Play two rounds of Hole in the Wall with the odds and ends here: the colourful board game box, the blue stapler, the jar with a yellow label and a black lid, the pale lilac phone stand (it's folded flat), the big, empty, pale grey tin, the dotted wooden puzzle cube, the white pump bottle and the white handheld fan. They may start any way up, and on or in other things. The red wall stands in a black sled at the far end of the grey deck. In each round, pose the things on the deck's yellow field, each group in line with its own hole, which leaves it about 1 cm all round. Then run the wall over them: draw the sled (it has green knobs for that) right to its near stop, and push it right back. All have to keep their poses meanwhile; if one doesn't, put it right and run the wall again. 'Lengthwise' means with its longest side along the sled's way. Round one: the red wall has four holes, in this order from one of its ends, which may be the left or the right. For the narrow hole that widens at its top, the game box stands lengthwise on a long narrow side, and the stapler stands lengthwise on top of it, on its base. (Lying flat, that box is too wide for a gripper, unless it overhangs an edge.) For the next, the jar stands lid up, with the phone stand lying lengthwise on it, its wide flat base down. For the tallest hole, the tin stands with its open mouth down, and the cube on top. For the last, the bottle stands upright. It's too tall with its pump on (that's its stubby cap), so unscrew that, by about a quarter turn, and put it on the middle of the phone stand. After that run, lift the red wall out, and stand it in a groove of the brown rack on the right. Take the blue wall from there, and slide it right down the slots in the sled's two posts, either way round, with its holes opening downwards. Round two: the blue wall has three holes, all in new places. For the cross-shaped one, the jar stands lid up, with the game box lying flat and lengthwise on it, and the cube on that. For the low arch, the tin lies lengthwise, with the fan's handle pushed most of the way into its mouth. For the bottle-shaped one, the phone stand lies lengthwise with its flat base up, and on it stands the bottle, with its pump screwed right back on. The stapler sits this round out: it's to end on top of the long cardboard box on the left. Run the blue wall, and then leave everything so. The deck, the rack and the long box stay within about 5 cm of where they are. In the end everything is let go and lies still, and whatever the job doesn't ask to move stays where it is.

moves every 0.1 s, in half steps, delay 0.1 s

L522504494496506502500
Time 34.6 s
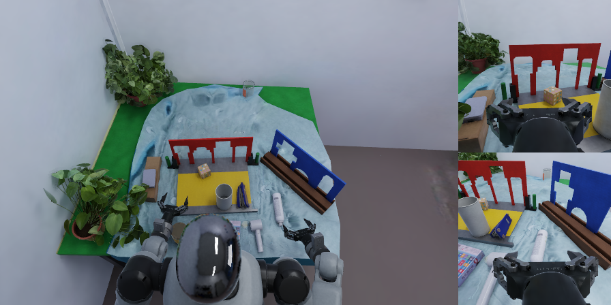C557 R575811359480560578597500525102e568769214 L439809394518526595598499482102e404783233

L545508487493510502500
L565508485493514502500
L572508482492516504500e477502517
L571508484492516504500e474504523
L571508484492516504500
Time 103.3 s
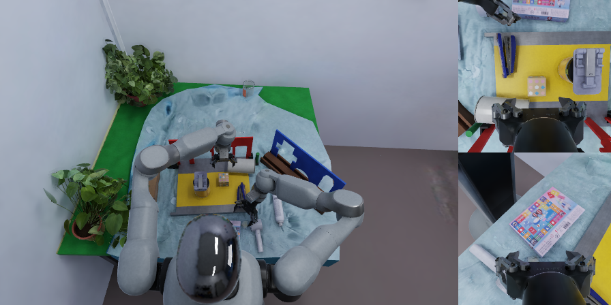C557 R515835367464589472433496574097e608733340 L493812427500600499400500495090e428707371

R497474518512474497500 L498568496e496556505
R498474519512472497500 L501570498e498564503
R497474518511476499500 L502568494
R499474524512474497500 L500564497
R502472530514468495500 L500568500
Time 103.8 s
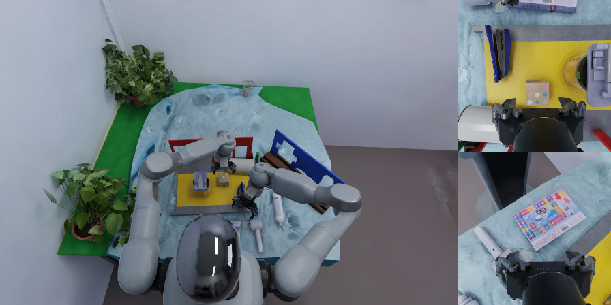C557 R515829371472592474418491557097e605729344 L493829426500600499400500495090e430719372

R497478523510476497500 L498552496
R499480527511476499500 L497540498e500542497
R503480532514468495500 L500538503e498546496
R501476541516464495500 L501536493498500499460
R499476544518464496500 L500520497500500500460
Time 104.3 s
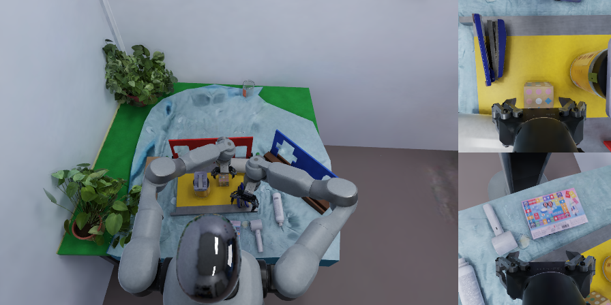C557 R516824377479595477407488535097e601725348 L493840427500600499400499495090e431728372

R501478544516464495500 L502506501500500500460
R501480544515464497500e475466519 L501504498500500500460
R500482546515464497500e477466517 L500504497498500499460
R504484546516464495500 L501504496498500499460e494514498
R500486546516464495500 L500504497498500499460e492516497
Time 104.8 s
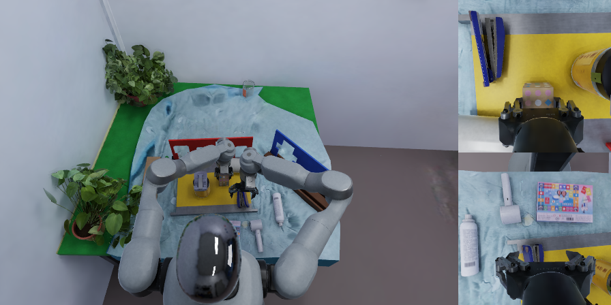C557 R517819389489599487401489498097e596718353 L493842427500600500400500495056e432730372

R500488546518466496500 L501504496
R499488547517464498500 L501504496
R500488543515464497500e451386518 L499504494
R504488546516464495500e417334519 L498498496
R518486552519464489500 L500492497
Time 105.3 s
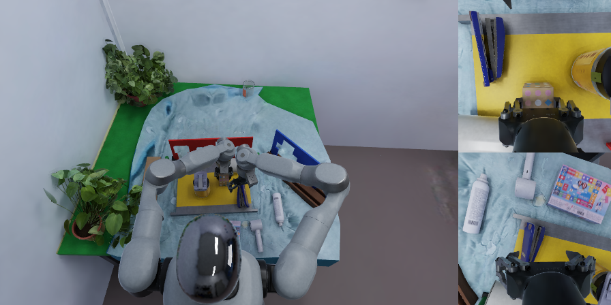C557 R515817400492600498406492466097e589707356 L493842427500600499400500495056e431731372

R521492552519464489500 L500470497
R512496547516464492500e459448501 L500450500e482484501
R508496542515468494500 L500432503e479476501
R507494541515470497500 L503426500
R502498527510478497500e481478498 L504440501
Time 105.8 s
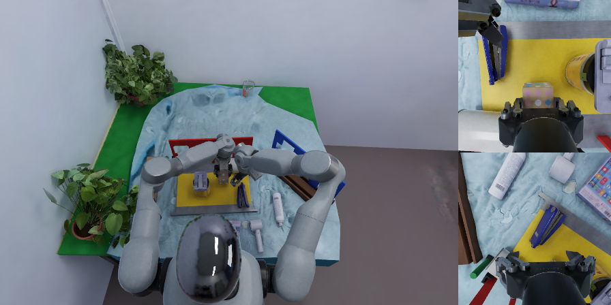C557 R518815413496599512422505438097e577689357 L492832426500600499400500495056e428727372

R500500526508480499500e470470500 L499440502
R503498538514472495500 L493434499
R507498531511478496500 L495438504
R502500527510478497500e472476501 L490440503e487450497
R501500534512474497500e464472500 L482438497e481444495
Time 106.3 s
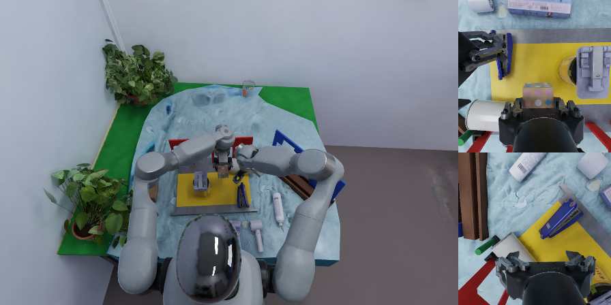C557 R518815419494598520437512424097e574685357 L492817426500600499400500495056e424719372

R508498532511478496500 L479442504
R507502531510478497500 L479444501
R503504535512472497500 L477438497
R502504530511478496500 L480442502e485446491
R502508527510478497500 L466454501e477446487
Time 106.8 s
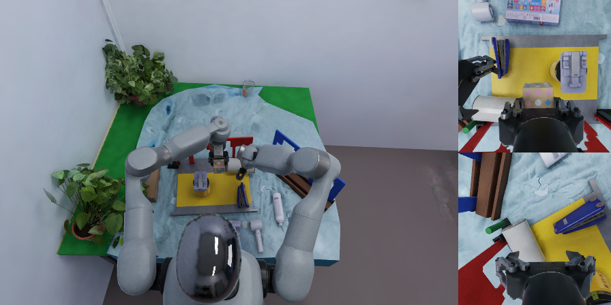C557 R519815428491595528455522413097e570683357 L487802426500600499400500495056e419709371

R499508534512472497500 L446460501
R503508525510480497500 L455470503
R502508520507482498500 L462480501
R500508520507482498500 L464486495e478466486
R502508520507484498500e518522503 L457486500e479460484
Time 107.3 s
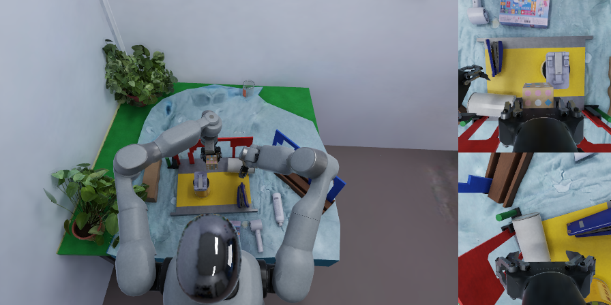C557 R519817435487593534473530408097e570684358 L477795426500600499400500495056e413700368

R499508514507486498500e523524503 L466486501
R500506510504490501500 L474492498
R496506512504488501500 L486494499
R500508513506488499500 L496496499e504480495
R504512511504490498500 Le508478496
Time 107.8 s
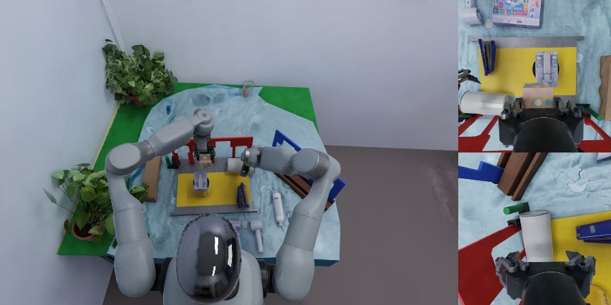C557 R519818438483591537485535408097e572688359 L471793427500600499400500495056e409695365

R501510508504490498500e516520502
R500508510504490498500e517522501
R498508509504492501500
R497506510504492501500
R499504504 Le505488496
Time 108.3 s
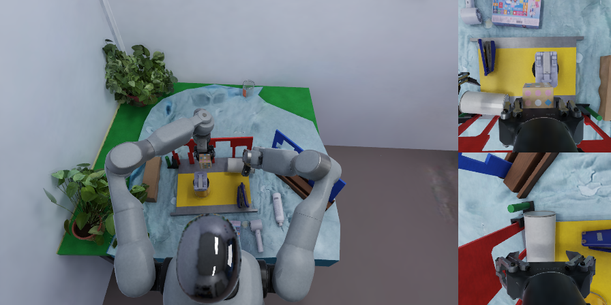C557 R519821441481590539494539408097e574691359 L470793427500600499400500495056e410693365

R502502501 Le505488496
hold
hold
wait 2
R496526512
R492554524
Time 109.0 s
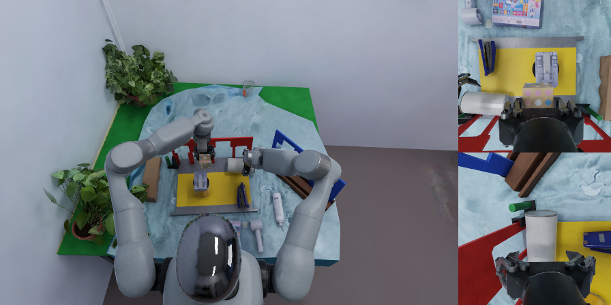C557 R519821441481590540494539408097e574693360 L470793427500600499400500495056e411692365

R492552519
R491550521
R487554530e488566519
R487550523e496564515
R488542516
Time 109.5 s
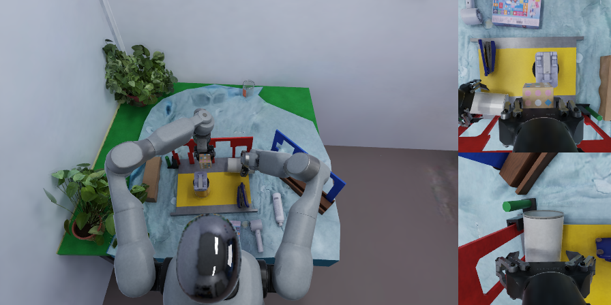C557 R517835447481590540495540408097e570704364 L470793427500600499400500495056e411692365

R491534521
R491524511500500500460
R495508504500500500460
R496498502500500500460
R496498502500500500460
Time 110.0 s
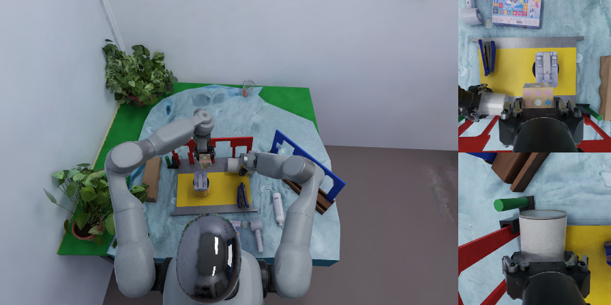C557 R516841449481590540494539408081e569711366 L470793427500600499400500495056e411692365

R496498502500500500460
R496498502500500500460
R496476479
R499454459
R501434440e560448471
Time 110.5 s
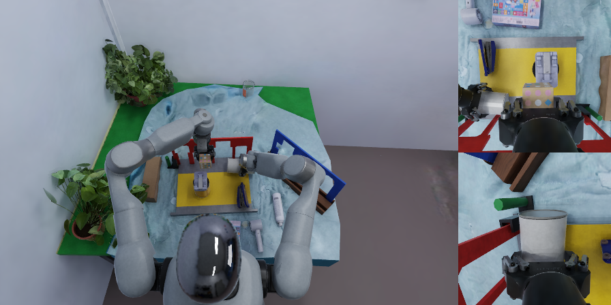C557 R516840448481590540495539408081e569710366 L470793427500600499400500495056e411692365

R503430431e565448465
R495456451
R493484479
hold
hold
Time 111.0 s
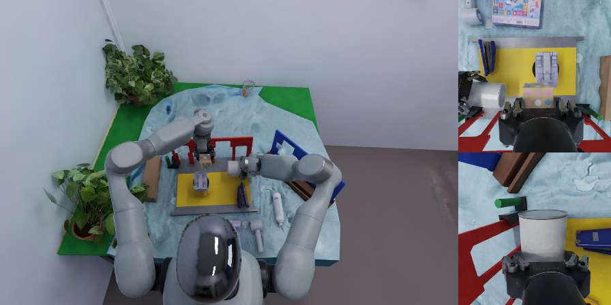C557 R516828437481590540495539408081e579700360 L470793427500600499400500495056e410691364

hold
R500492500495506506490 L487500485
R494486501492512514490 L472500468
R495478504490516520490 L456500456
R495476504487518523490 L453500446
R498480503489516517490 L464502455
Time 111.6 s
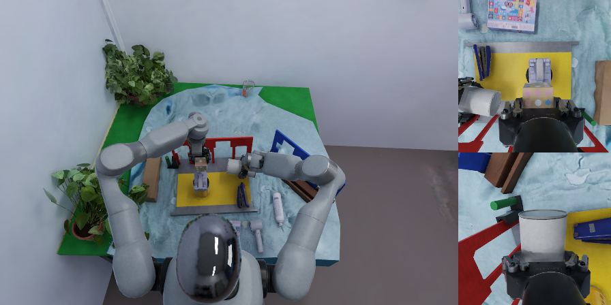C557 R515825437475590535483532407081e582701359 L464792420500600499400500495056e403690361

R499482502489516517490 L466502453
R497482498487518520490 L459502448
R502484501489514517490 L462500458
R498482499488516519490 L484502478
R495480496483522525490 L498500493
